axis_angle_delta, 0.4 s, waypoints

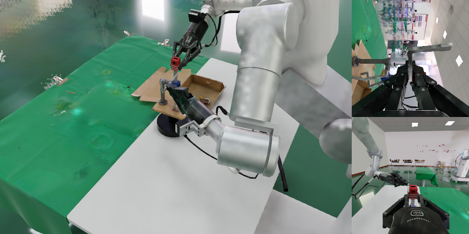R 365 -9 330, -5 94 -34, 100 6 0, 30. L 322 111 318, 90 -43 0, 0 1 100, 7. Camera -159 901 1033, 37 -63 -68, -86 -50 0

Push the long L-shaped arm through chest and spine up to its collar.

right position: 0.0 0.0 -1.2; rotation: -0.48 0.88 0.06 0.1; gripper: 1.5
left position: 0.0 0.0 0.0; gripper: 0.0
